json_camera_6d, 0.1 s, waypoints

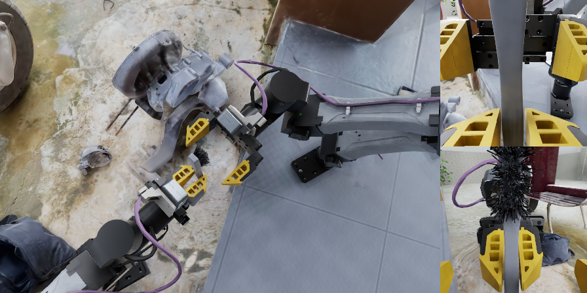R -22 26 529, -73 64 -22, -68 -71 18, 92. L -43 56 554, 72 -66 22, 70 69 -19, 14. Camera 976, 0 -24 -97
{"right": {"position": [-0.022, 0.026, 0.529], "rotation": [0.046, -0.283, -0.958, -0.677, -0.714, 0.179], "gripper": 0.092}, "left": {"position": [-0.043, 0.056, 0.554], "rotation": [0.024, -0.284, -0.958, 0.698, 0.691, -0.187], "gripper": 0.014}}

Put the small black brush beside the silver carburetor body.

{"right": {"position": [0.008, 0.002, 0.549], "rotation": [-0.068, -0.305, -0.950, -0.611, -0.740, 0.282], "gripper": 0.093}, "left": {"position": [-0.079, 0.077, 0.568], "rotation": [0.052, -0.311, -0.949, 0.689, 0.699, -0.191], "gripper": 0.000}}
